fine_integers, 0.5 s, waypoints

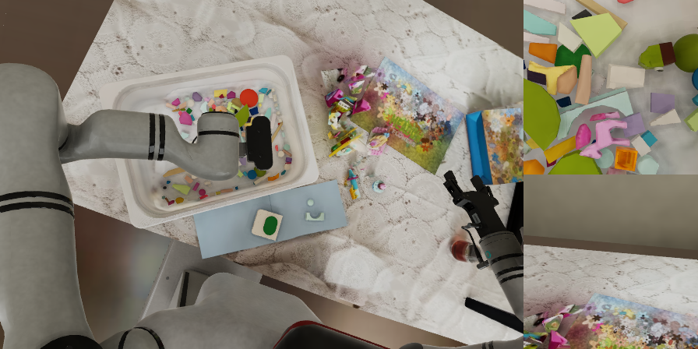R 421 -329 217, 79 21 -58, 25 -97 -1, 64. L 270 168 25, 2 -3 -100, -90 -44 0, 23. Camera 195 177 760, 12 -17 -98, 37 -91 20
42068,-32903,21658,-26719,-3332,-13686,6420,27008,16770,2471,26457,-16588,512,2319

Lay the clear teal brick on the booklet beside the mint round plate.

42068,-32902,21658,-26719,-3332,-13686,6420,26985,16917,2291,26456,-16597,521,1522
